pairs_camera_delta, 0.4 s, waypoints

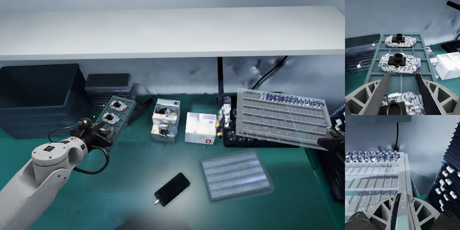R 520 47 671, 19 -42 89, 98 17 -13, 10. L -241 38 749, 26 -35 90, 96 23 -19, 42. Camera 995, -2 -58 -82

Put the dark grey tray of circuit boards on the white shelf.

R: position x=-109 y=-94 z=-75 rotation rx=+0.6 ry=-2.5 rz=-4.1 grip=-10 | L: position x=+14 y=-89 z=-133 rotation rx=+0.0 ry=-7.0 rz=-9.4 grip=-42
